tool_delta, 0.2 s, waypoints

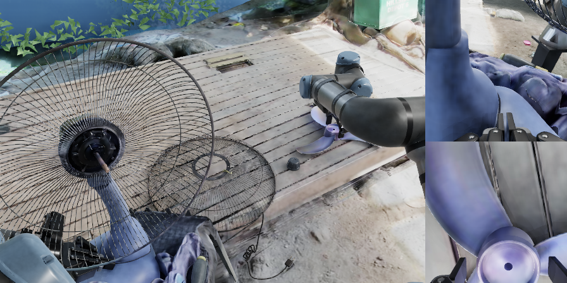R 467 1027 1184, 4 100 -4, -30 5 95, 87. L -243 857 511, 88 47 11, 23 -21 -95, 7. Camera 1065, 0 67 74, 100 0 0

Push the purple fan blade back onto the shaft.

R500501498500500500501 L500500500500500500499
